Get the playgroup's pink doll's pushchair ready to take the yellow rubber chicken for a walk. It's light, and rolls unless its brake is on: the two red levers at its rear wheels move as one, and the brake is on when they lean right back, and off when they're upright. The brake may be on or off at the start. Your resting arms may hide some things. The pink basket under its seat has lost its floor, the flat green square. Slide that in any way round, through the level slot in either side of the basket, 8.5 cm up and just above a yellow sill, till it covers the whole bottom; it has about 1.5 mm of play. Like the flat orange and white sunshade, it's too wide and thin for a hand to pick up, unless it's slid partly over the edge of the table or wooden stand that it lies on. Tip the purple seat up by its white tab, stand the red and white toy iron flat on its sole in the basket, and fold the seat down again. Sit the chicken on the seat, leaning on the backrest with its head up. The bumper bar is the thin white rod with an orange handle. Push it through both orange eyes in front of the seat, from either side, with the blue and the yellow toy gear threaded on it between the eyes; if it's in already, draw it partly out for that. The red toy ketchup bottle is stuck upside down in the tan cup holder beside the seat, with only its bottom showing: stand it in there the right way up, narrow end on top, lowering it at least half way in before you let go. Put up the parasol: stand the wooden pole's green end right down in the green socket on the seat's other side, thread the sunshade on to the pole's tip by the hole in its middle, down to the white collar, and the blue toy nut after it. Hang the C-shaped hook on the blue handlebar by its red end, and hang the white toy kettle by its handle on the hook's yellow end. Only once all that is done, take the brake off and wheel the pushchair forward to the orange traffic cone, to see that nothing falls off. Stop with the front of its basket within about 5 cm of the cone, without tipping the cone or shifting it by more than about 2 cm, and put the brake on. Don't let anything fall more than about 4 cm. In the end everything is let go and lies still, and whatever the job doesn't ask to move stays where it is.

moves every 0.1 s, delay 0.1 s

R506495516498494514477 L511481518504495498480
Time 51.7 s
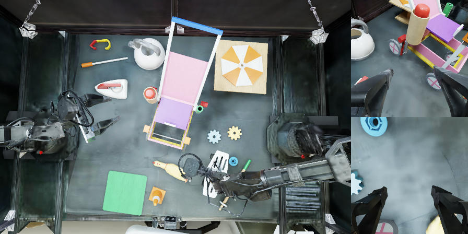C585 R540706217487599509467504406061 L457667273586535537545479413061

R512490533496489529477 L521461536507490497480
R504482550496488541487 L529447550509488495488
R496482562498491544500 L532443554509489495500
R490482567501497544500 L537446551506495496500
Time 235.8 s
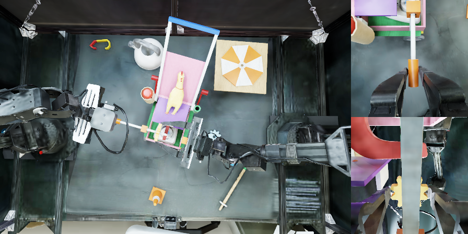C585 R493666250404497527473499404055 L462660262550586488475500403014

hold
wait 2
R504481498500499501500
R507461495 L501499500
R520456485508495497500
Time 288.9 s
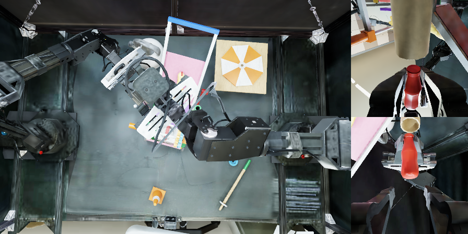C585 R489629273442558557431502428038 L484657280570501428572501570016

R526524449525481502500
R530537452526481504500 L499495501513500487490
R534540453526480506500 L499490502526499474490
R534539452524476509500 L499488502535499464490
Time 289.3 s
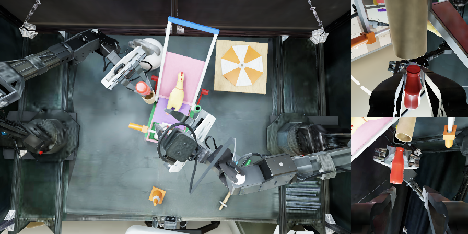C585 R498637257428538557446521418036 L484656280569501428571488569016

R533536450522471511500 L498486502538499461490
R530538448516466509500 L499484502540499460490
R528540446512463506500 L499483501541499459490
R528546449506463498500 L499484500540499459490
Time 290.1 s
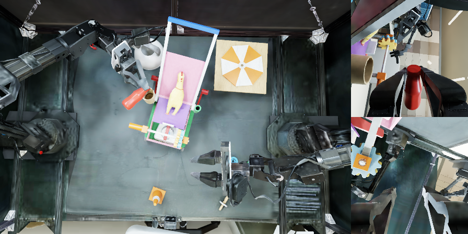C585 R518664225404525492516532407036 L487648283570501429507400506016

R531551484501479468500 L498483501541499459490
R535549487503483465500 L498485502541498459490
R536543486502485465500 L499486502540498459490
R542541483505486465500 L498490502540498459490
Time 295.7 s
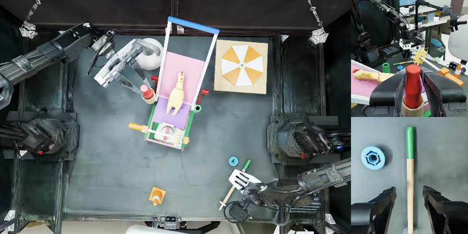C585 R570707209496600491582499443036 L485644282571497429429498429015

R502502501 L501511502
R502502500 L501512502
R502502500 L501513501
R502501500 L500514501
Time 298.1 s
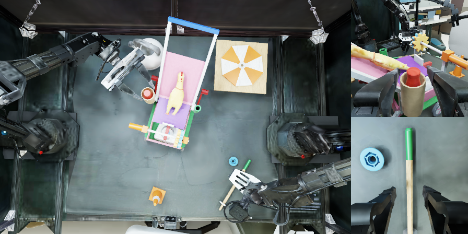C585 R570707210496600491582498442036 L485656282571496430429497429040

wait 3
L487496514501499500500
L473491529
L459501541502495505512
L452512545503491509512
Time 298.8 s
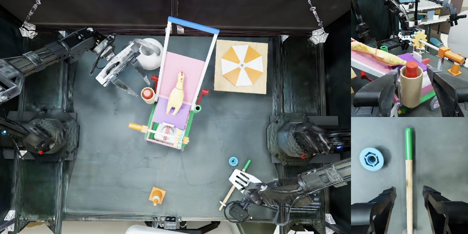C585 R570707209496600491582498442036 L479657287571497430430496429042

L450526544505486515507
L449534543505482519500
L448539543506477522500
L448540544507474523500
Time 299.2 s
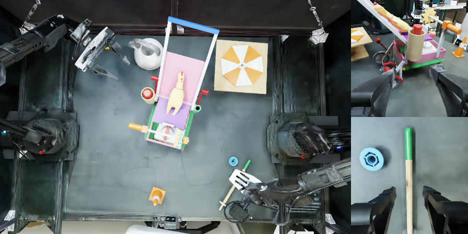C585 R570707209496600491582498442036 L462666303582514444445489417051

L448540544507471524500
L447539544506470525500
L446539545506470525500
L446539546506471526500
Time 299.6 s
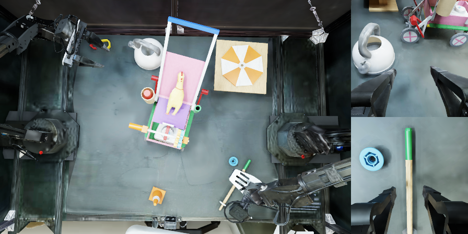C585 R570707209496600491582498442036 L444680319587542475479485403051

L446540545505472528500
L446541544505472529500
L456543539506476527500
L465544535506479524500
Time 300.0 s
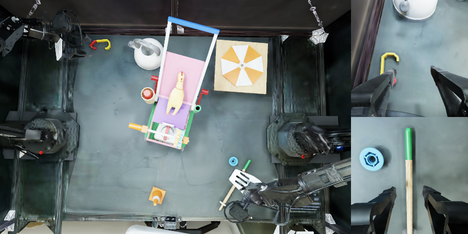C585 R570707209496600491582498442036 L427694334571570505517490402051

L485536522504488515500
L502527510501495507500
L508515502
L506508499
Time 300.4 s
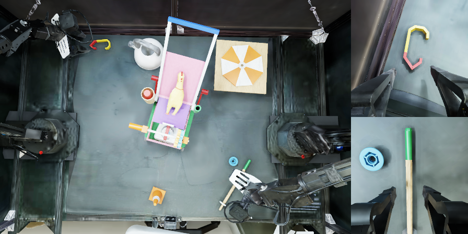C585 R570707209496600491582498442036 L421705342557580518531499405051

L503502499
L501500500
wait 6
L502500500
hold
hold
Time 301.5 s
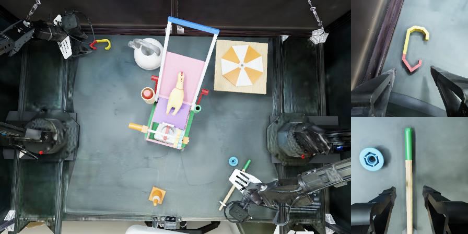C585 R570707209496600491582498442036 L422706342557580517531499405051

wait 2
L506506504501500500500
L513511508502500500500
L514514508
L513512507
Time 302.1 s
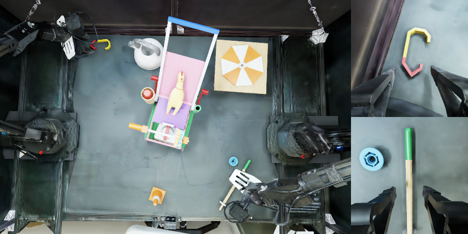C585 R570707209496600491582498442036 L424709342556581518532499405051

L507507506
L504501505
L501498504502501500469
L500498504502501500469
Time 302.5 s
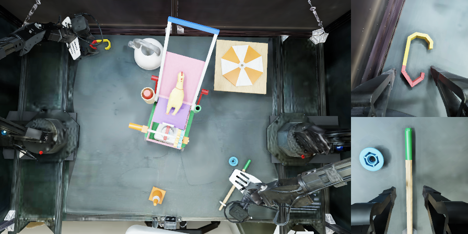C585 R570707209496600491582498442036 L427712343556581518532499405046

L500498503502501499481
L501498503501501500488
L500499503501500500488
L499498502501500500488
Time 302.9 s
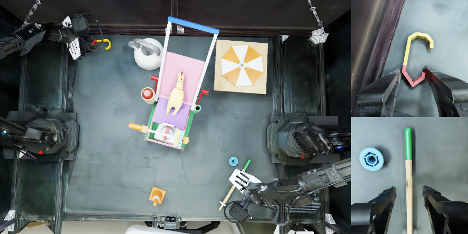C585 R570707209496600491582498442036 L427712343557580518531500405033

L499499501
L498500500500499500490
L498500499
L498500500
hold
L498500499
L498500499
L498500499
L498500499
hold
hold
L498500499
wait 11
L506479499503505503490
L514457498507511505490
L527443491513522511490
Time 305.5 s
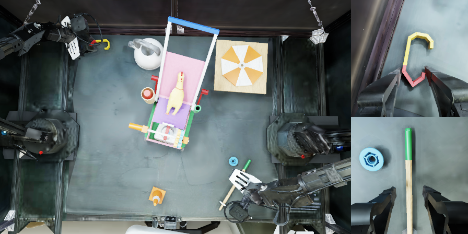C585 R570707209496600491582498442036 L426709343555581518530501405033

L539441485517531517490
L541442483522533521490
L540442484524533522490
L535437490529529521490
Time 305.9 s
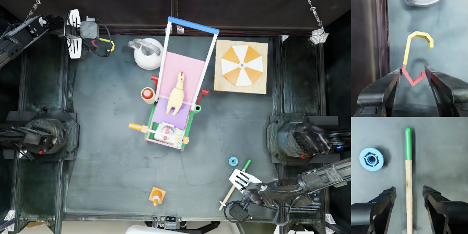C585 R570707209496600491582498442036 L438692336543588517495521402034

L532432494533526520490
L533426500538521515490
L536421503540518511490
L541421508542515502490
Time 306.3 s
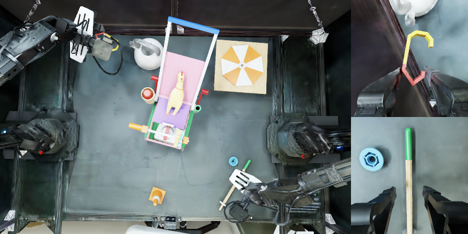C585 R570707209496600491582498442036 L448671331530587539460549423034

L546424510543515496490
L554434515540516487490
L561444517537519481490
L561453518532523477490
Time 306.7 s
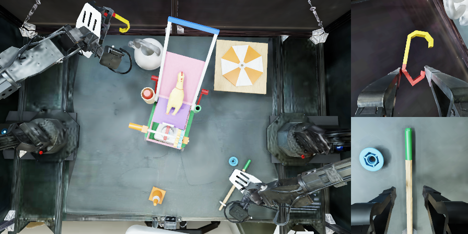C585 R570707209496600491582498442036 L462649334544557569455581462033

L560460517529526477490
L552455515528529478490
L544448514528529477490
L537441504528531479490
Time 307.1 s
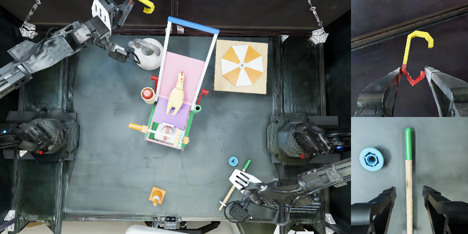C585 R570707209496600491582498442036 L480636338576518562473596505034

L532439495529532484490
L525444483530533490490
L523449474531533495490
L519459466532533501490
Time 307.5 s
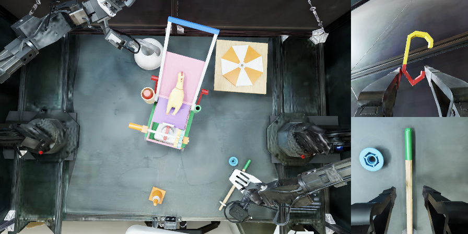C585 R570707209496600491582498442036 L488619336595487530499590543034

L518467461532532505490
L517478457532531509490
L517487454532529513490
L517498456531526518490
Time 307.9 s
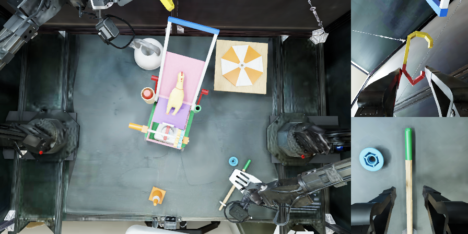C585 R570707209496600491582498442036 L492611324599492487515569571034

L517505458531523521490
L520511460532520524490
L521514464533516526490
L521521474531510524490
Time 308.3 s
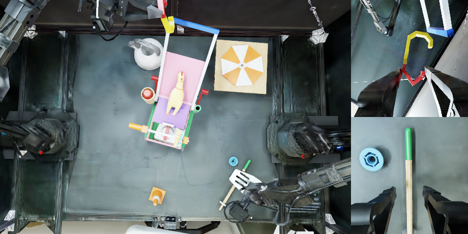C585 R570707209496600491582498442036 L496614313590527465521544588034

L520526482529506522490
L513524492518503513490
L505519497509501505490
L502509500503500500490
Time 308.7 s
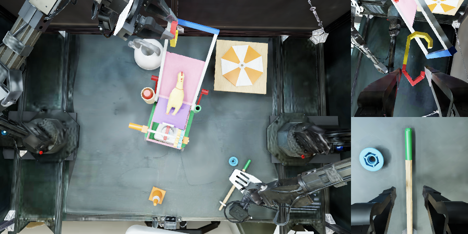C585 R570707209496600491582498442036 L500623309577556470520523595034

L501502499
L501498498
L503499497500501500490
L502497496
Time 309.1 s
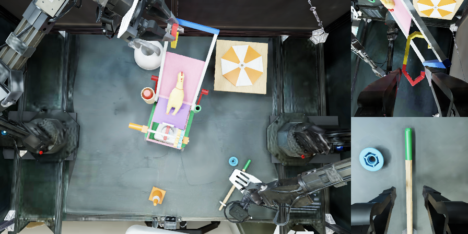C585 R570707209496600491582498442036 L501627310577557471520522596034

L503496496
L503496497
L504495497
L503495498
L503495498
L503495498
L503496498
L503495498
L503496497
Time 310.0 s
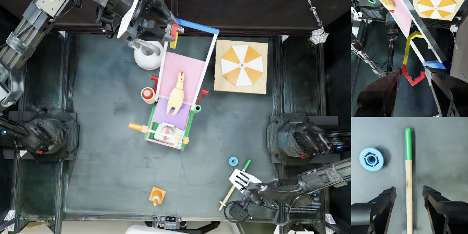C585 R570707209496600491582498442036 L501627309576558471520522595034

L503497497
L503496497
L503497498
L502496498
L502497498
L503496497
L502497498
L502499498
L502498498
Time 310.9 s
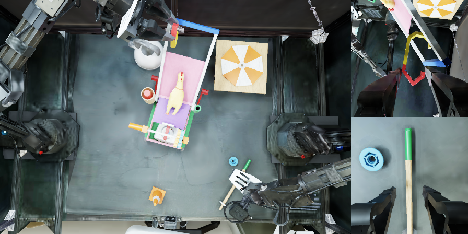C585 R570707209496600491582498442036 L501626310577557471520522596034

L502498498
L502499498
L502499497
L502499498
L502499498
L502499498
L504497505501502499490
L505496513501503499490
L506497518
L505497521
L503497521
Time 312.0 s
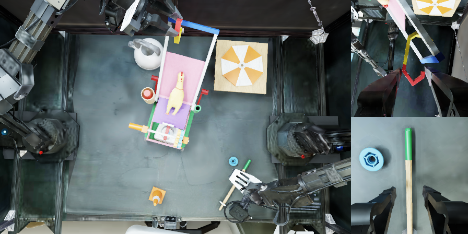C585 R570707209496600491582498442036 L503625313576557469523521595034

L502498518
L500498511
L499498506
L498502501
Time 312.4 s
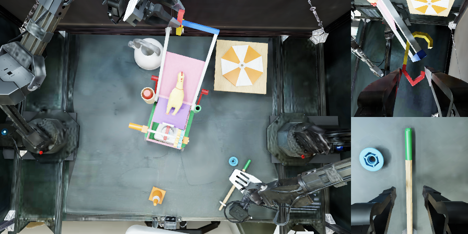C585 R570707209496600491582498442036 L504626318576557469523521595034

L497506499
L497511499
L497511498
L497505498
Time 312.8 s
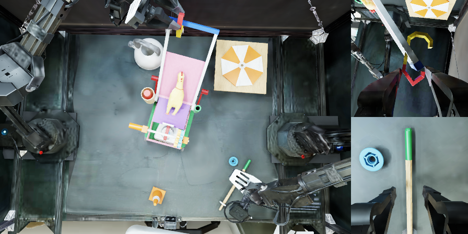C585 R570707209496600491582498442036 L504630318576557469523522595034

L497499499
L497495498501500499519
L497494498501500498519
L497494499501500498514
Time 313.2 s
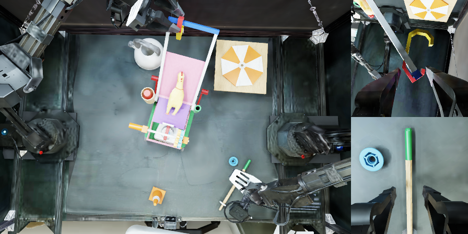C585 R570707209496600491582498442036 L504632318576557469523522595044

L496493498
L497494498
L497494499
L497495500
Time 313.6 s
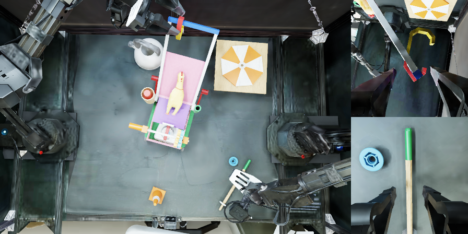C585 R570707209496600491582498442036 L504632318576557469523522595051

L497498500
L499501501500500500500
hold
hold
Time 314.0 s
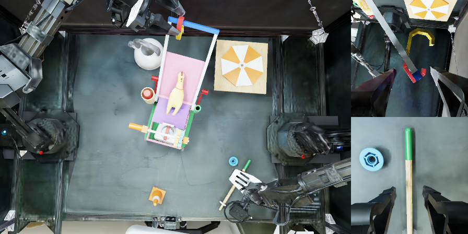C585 R570707209496600491582498442036 L504632318576557469523522595051

L498498501
L498499501
L499498501
hold
L499498501
L498499501
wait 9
L486487504499499500500
L471475508498497501500
L459483510486490507500
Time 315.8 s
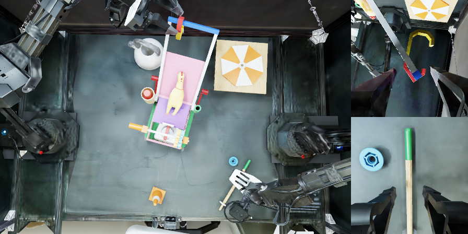C585 R570707209496600491582498442036 L502631318576557468523524595051

L454495509474484513500
L458508504467481516493
L462514501465481517493
L467516498465480517495
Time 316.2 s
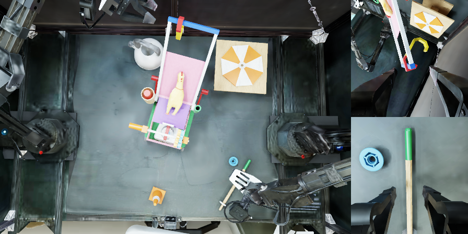C585 R570707209496600491582498442036 L487629321573558465498553585047

L470517497464480517500
L478519497464479515500
L483521500464477513500
L491526504465475510500
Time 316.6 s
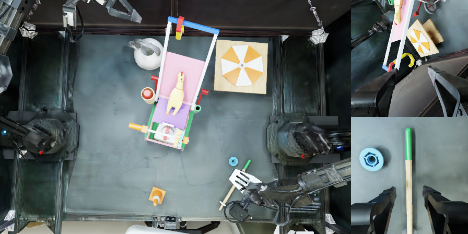C585 R570707209496600491582498442036 L478633320572556459466580550044

L497530507465473507500
L496535511465472504500
L492538512466471503500
L483539512465471503500
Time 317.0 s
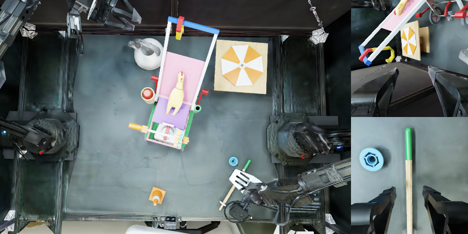C585 R570707209496600491582498442036 L476642322580546463450587500044

L478539510464472503500
L474539508462473503500
L472539507461474503500
L473542507461475504500
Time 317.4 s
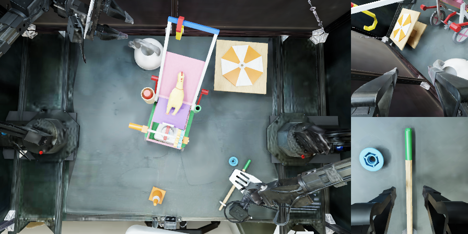C585 R570707209496600491582498442036 L469655327589537474455573448044

L475545507460476504500
L479548511459478504500
L483553514458479504500
L495555516461481505500
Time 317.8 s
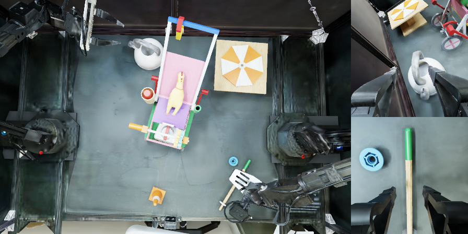C585 R570707209496600491582498442036 L461668331594532485473536411044

L506556516465484505500
L516542509478491503500
L522527501489497501500
L520511497497500500500
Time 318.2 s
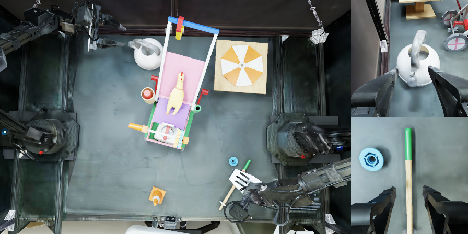C585 R570707209496600492582498442036 L461684338594533492490502400044

L513506497
L506503498
L503504498
L503504498
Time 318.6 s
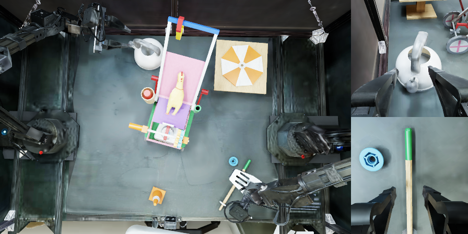C585 R570707209496600492582498442036 L464685337594533492491500400044

L503503497
L504503498
L503504497
L503504497
L503504497
L503504497
L503504497
L503503497
L503502498
L503501498
L502501498
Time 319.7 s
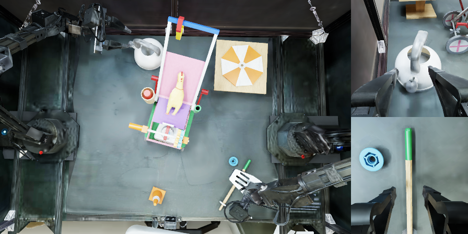C585 R570707209496600492582498442036 L464686337594533491491500400044

L502500499
L502500499
L502500498
L502500499
L502500498
L502500499
L502500499
L502500498
L502500499
L502500499
L502500499
L502500499
L502500499
L511503498
L520505498
L523506498
L522505498
L513503500
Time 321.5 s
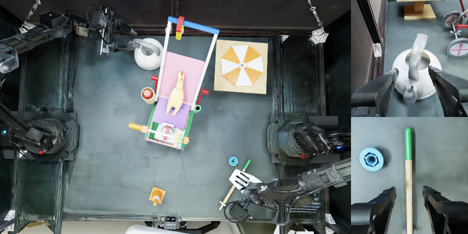C585 R570707209496600492582498442036 L470688336594533490490499401044

L506500502
L502500503500500500462
L500500504500500500462
L500499503500500500476
